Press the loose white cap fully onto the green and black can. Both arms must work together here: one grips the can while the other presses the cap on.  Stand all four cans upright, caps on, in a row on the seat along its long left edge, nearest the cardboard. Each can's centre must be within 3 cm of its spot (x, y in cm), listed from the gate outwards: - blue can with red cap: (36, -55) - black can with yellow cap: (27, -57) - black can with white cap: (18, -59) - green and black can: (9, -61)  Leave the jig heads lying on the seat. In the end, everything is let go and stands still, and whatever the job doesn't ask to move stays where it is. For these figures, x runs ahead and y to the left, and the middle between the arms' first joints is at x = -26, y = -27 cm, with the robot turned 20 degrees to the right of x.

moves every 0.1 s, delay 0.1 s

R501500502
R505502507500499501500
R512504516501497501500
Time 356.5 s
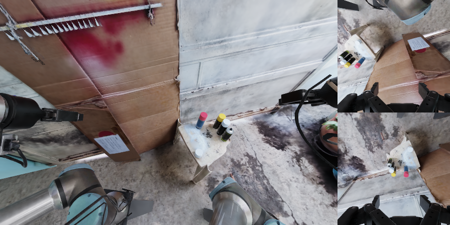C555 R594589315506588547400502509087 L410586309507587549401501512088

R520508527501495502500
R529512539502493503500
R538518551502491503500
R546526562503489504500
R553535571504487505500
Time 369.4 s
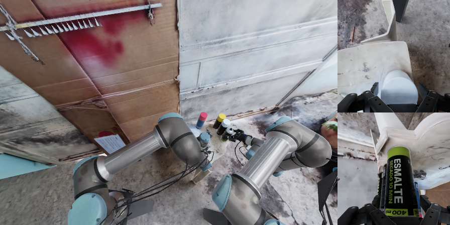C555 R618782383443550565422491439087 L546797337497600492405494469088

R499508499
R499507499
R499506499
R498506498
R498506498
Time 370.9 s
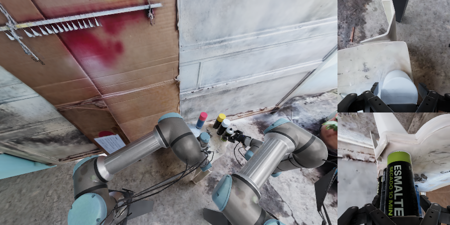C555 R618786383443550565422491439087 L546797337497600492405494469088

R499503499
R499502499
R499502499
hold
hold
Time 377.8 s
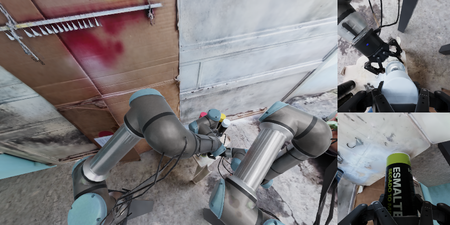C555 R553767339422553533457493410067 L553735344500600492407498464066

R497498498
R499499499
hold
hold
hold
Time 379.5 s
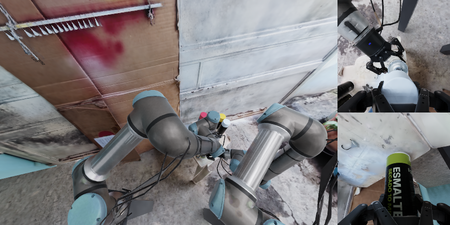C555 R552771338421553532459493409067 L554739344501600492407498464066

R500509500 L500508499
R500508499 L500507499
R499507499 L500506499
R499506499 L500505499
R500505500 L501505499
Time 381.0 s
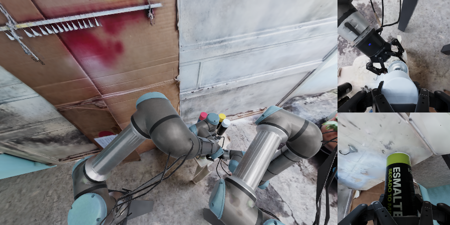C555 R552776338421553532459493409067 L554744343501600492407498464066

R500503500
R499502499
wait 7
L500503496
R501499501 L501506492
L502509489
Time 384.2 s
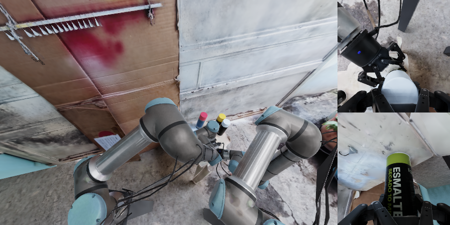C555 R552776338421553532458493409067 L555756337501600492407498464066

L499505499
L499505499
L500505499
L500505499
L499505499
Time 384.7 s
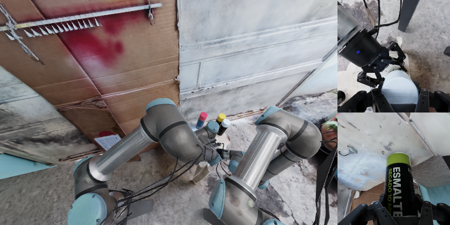C555 R552777338421553532458493409067 L555757337501600492407498464066

L499505499
L499505499
L499505499
L499504499
L499504499
L499503499
L498503499
L498503499
L498503499
L498503499
L498503499
L498503499
L498503499
L498503499
L498503499
L498503499
L498501499
L498499499
L498499499
L498499499
L498499499
L498499499
L498499499
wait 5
R500500500500500500520 L499500499500500501522
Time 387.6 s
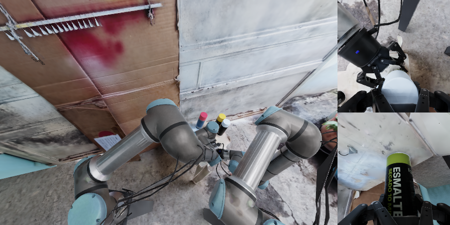C555 R552776338421553532458493409067 L555758337501600492407498464066

R500500500500500500520 L499499499500500501522
R500500500500500500520 L499499499500500501522
R500499500500500500520 L499499499500500501522
R503496498500500500519 L499493500500500500522
R507492497 L500488501500500500507
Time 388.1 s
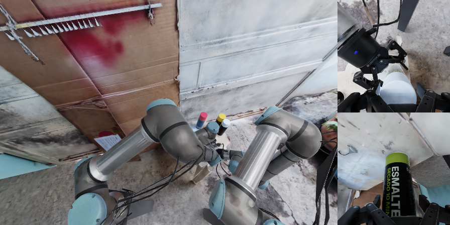C555 R552776338421552532458493409085 L555758337500600492407497464084

R510489495 L500482502
R512486495 L501479502
R513485495 L501477503
R513484495 L500476503
R513484495 L500476503
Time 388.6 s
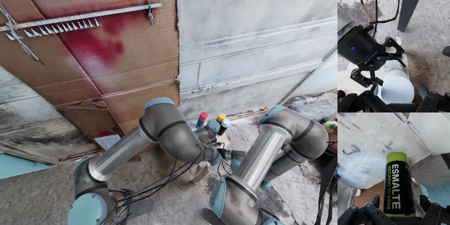C555 R555773337421552532458493409087 L555754337500600492407497464088

R513484494 L500476502
R513484494 L500476502
R513484494 L500476502
R513484494 L500476503
R514484494 L500476503
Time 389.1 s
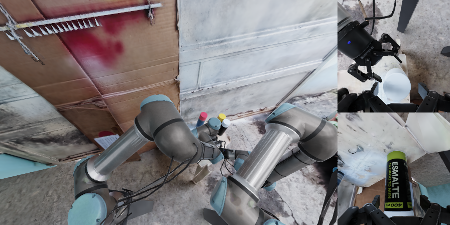C555 R559768335421552532458493409087 L555747337500600492407497464088

R514484495 L500476503
R514484495 L500476503
R510488496 L500481502
R507491497 L500486501
R504495498 L500491501
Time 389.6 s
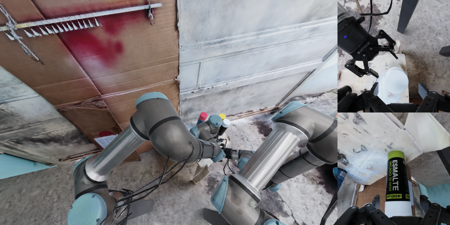C555 R562763334421552532458493409087 L555741338500600492407497464088

R502498498 L500495501
R501499499 L500496501
L500497501
L500498501
hold
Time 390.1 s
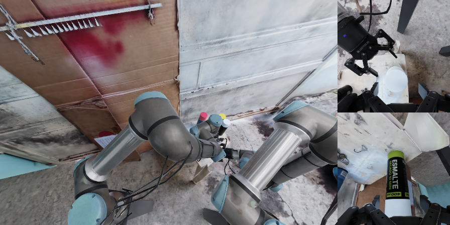C555 R563762334421552532458493409087 L555739338500600492407497464088

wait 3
L497499498
L487495493500501500500
L472488487501502500500
L454480478502504499500
L435473470503505499500
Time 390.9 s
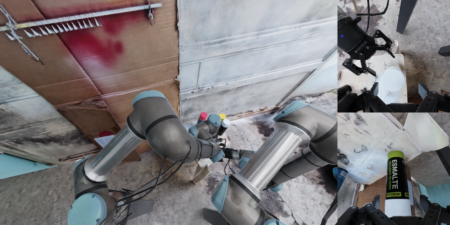C555 R563762334421552532458493409087 L552738337500600492407497465088

L417468462504506499500
L402465455504507500500
L391464451504507500500
L385464449504507500500
L411473461503505500500
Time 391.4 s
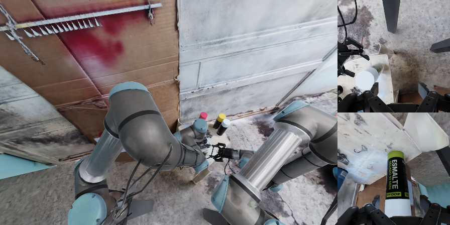C555 R563762334421552532458493409087 L527728326500600496405499470088

L413476462503505500500
L420479466503505500500
L425481468503504500500
L439485474502504500500
L458490482
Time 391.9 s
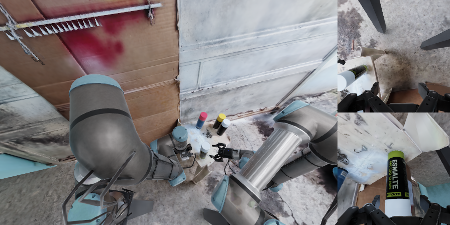C555 R563762334421552532458493409087 L498720313500600499403500476088

L475495489
L487497495
L494499498
L498500499
hold
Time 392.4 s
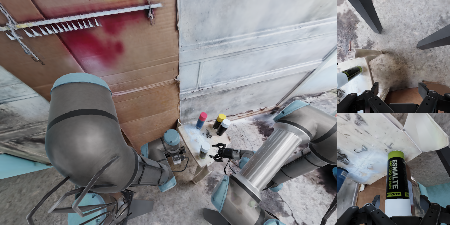C555 R563762334421552532458493409087 L492719311500600500403500477088

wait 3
R501501501499500499500
R505501506496500498500
R511502513493500496500
R519502524489501494500
R527500535486502491500
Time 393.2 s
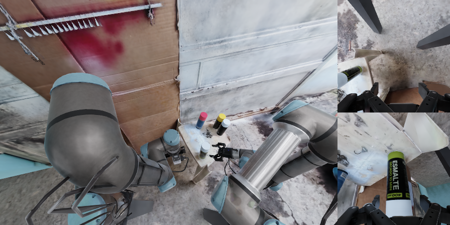C555 R564763335422554531458491410087 L492719311500600500403500477088

R532497546483504489500
R536491557482506486500
R538485566481508484500
R537477574482510483500
R535469579483512482500
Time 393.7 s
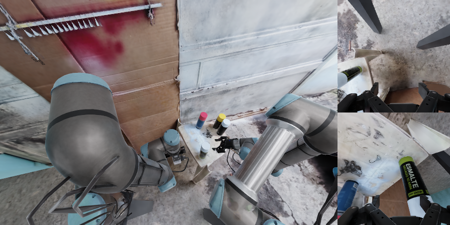C555 R574762351432569522452480415087 L492719311500600500403500477088

R531463580485514483500
R526459578488514484500
R521458572491514486500
R515461561493512488500
R510469546496510491500
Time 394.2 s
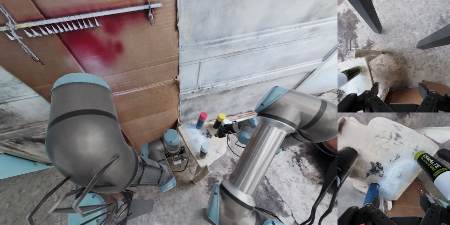C555 R582753371446582520439478424087 L492719311500600500403500477088

R506478530497507494500
R504486518499504497500
R502492510
R502495505
R501496503
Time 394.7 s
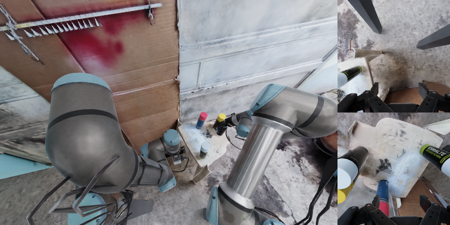C555 R584747380452585521432479429087 L492719311500600500403500477088

R501497502
R501498502
hold
hold
hold
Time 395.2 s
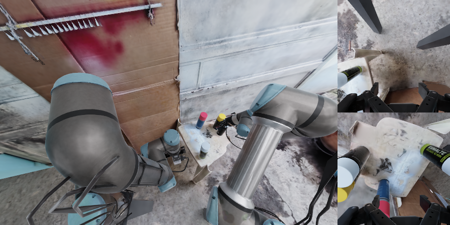C555 R584746381452585521432480429087 L492719311500600500403500477088

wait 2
R499502502498500499500
R498507511495502498500
R496513524490504496500
R492521539485506493500
R486526553480509490500
R479527564477511486500
R472524570476513483500
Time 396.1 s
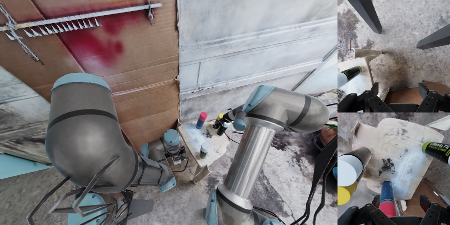C555 R583750389458590513428476435087 L492719311500600500403500477088

R464519572477514480500
R459514568480514479500
R457508561483513480500
R460504550487511482500
R468502537491509486500
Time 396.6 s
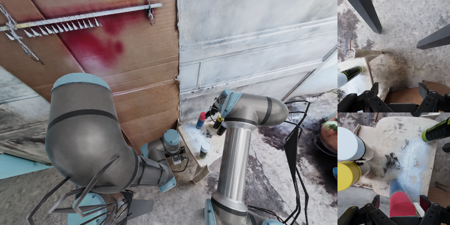C555 R573755410477597497415478451087 L492719311500600500403500477088

R478501523494506490500
R486502512497503494500
R493502505498502497500
R496503502
R498503500
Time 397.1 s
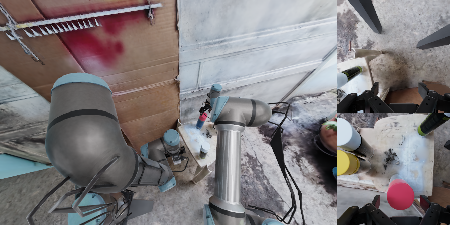C555 R566754418486599492411484458087 L492719311500600500403500477088

R499503499
R499503499
R500502499
hold
hold
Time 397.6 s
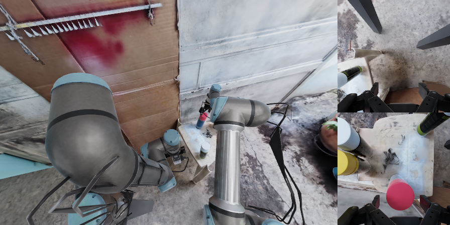C555 R566755418487599492411484458087 L492719311500600500403500477088

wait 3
R499504498
R498508497
R498508497
R497511496
R497512497
R497512497
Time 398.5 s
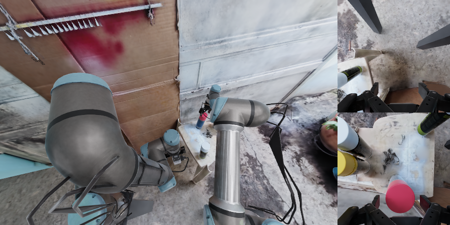C555 R566757417487599492411484458087 L492719311500600500403500477088

R497513498
R497513498
R497512499
R497511500
R498509500
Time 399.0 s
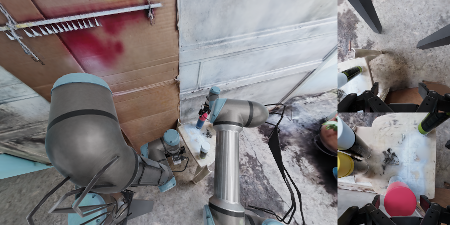C555 R565761416487599491411484458087 L492719311500600500403500477088

R498509500
R498508500
R498507500
R498507500
R498506500
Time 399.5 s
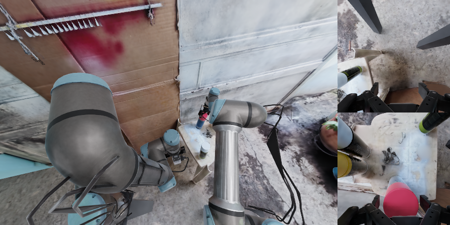C555 R565763416487599491411484458087 L492719311500600500403500477088

R498505500
R499504500
R499504501
R499504501
R499504501
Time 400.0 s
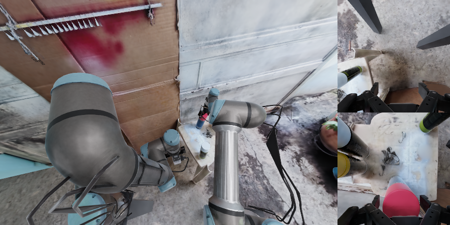C555 R564765416487599491411484458087 L492719311500600500403500477088

R499504500
R498504500
R498503500
R498503500
R499503500
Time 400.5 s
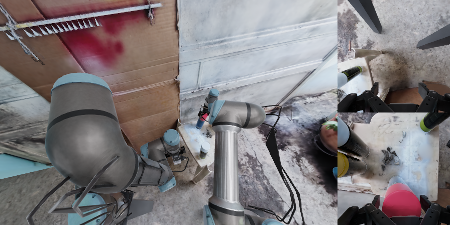C555 R564766416487599491411484458087 L492719311500600500403500477088

R499503501
R499503501
R499502501
hold
hold
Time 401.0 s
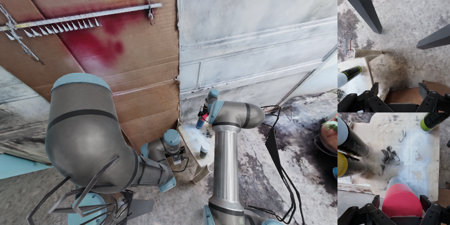C555 R564767416487599491411484458087 L492719311500600500403500477088

hold
hold
R500499500501500499460
R500499500501500499460
R500499500501500499460
R500498500
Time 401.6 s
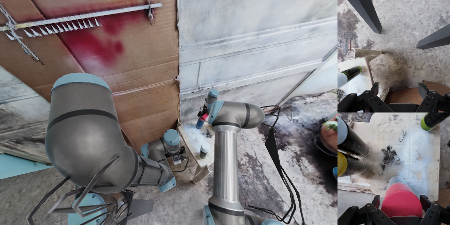C555 R564768416487599492411485458081 L492719311500600500403500477088

R500493501500500500460
R500489501500500500460
R501486501500500500460
R500484500500500500460
R500483500
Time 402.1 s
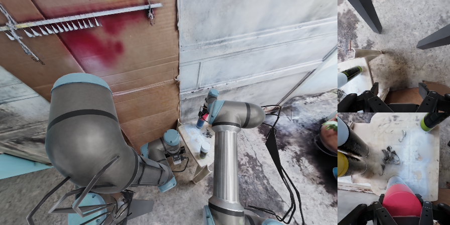C555 R564766416487599492410485458068 L492719311500600500403500477088

R500483500
R500487500
R500491500
R500494500
R500497500
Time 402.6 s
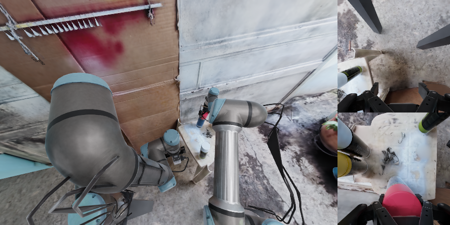C555 R564762416488599492410486458068 L492719311500600500403500477088

hold
hold
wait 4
R489500498
R462497487503500499490
R426493472505500499490
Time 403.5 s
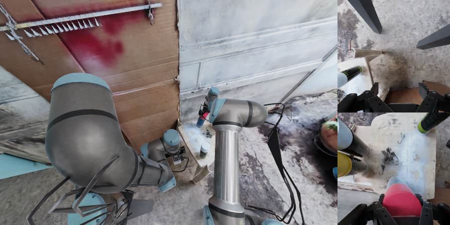C555 R563761416487599492410485458068 L492719311500600500403500477088

R397488455508500499490
R386484444509500499490
R409486453507500499490
R428488458505500500490
R455492472503500500490
